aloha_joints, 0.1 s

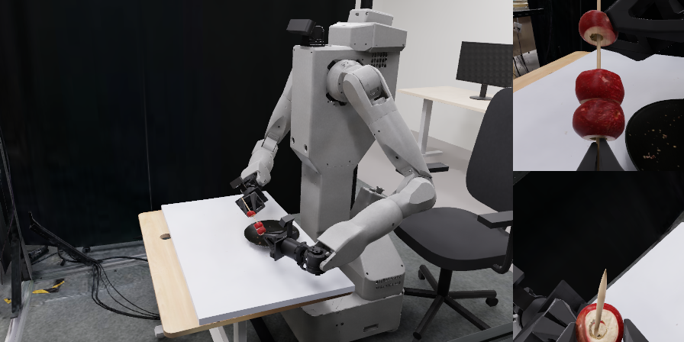R joints -21 -17 64 95 -61 -7 5, 444 276 158, 34 94 -5, 75 -31 -59, 27. L joints -20 35 11 -88 37 -16 75, 419 350 98, 42 -91 0, -91 -42 0, 1. Camera 872 1497 780, -32 -88 -34, -94 34 0
[-0.356, 0.604, 0.185, -1.531, 0.650, -0.285, 1.313, 0.02, -0.368, -0.300, 1.113, 1.659, -1.072, -0.128, 0.091, 0.30]

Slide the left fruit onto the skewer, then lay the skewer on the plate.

[-0.356, 0.604, 0.185, -1.531, 0.650, -0.285, 1.312, 0.00, -0.367, -0.284, 1.124, 1.636, -1.060, -0.116, 0.096, 0.29]
